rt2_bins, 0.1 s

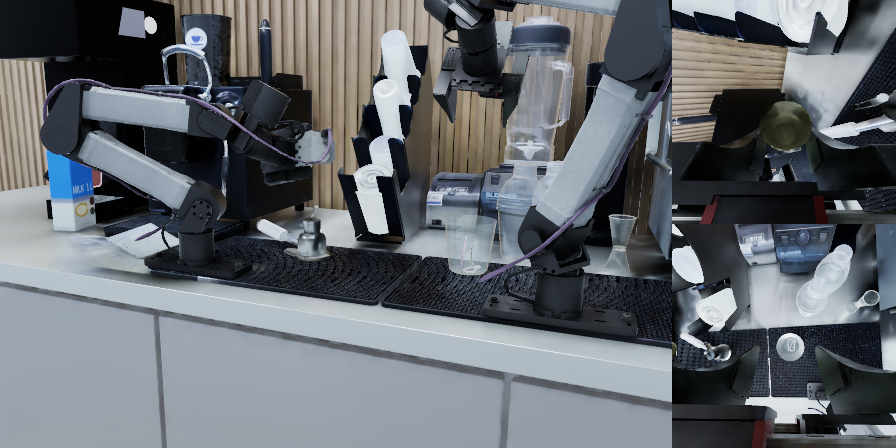R 198 -151 288, 78 3 -63, -3 -100 -9, 86. L 206 219 184, 94 -18 -30, -33 -16 -93, 53. Camera -831 -329 306, 90 39 -21, 40 -92 0

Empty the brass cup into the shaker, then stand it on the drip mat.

0 128 128 128 128 128 128 0 130 134 126 121 130 130 219
